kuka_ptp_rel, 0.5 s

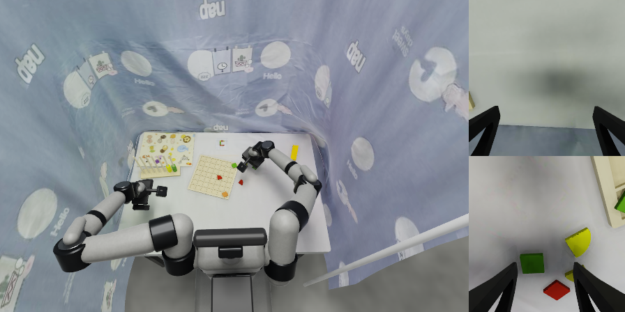R joints -50 28 -59 -70 -35 -14 -69, 512 -125 32, 1 1 -100, 69 72 1, 53. L joints -58 100 -75 -123 -3 10 -54, 288 370 141, 2 -3 -100, -100 2 -2, 89. Camera -152 -3 1250, 51 -2 -86, -4 -100 0

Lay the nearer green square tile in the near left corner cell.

R: PTP_REL {A1 1.35, A2 -0.65, A3 1.13, A4 3.58, A5 -2.91, A6 -4.43, A7 2.40}
R: GRIP(54.7)
L: GRIP(88.7)
